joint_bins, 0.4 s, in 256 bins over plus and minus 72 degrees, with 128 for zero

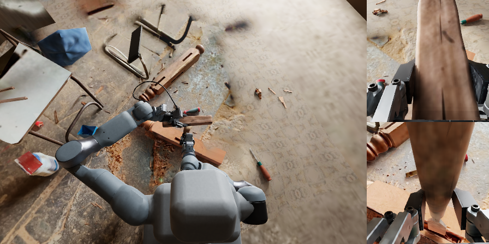R joints -57 74 -29 114 52 -22 74, 424 14 280, 78 3 -62, -4 -99 -9, 30. L joints -24 -34 69 -103 -60 18 41, 442 -1 454, 3 -79 -62, -100 -4 0, 49. Camera 51 40 1506, 35 -1 -94, -3 -100 0

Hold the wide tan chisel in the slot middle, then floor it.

128 128 128 128 128 128 128 0 142 125 126 133 136 120 125 18
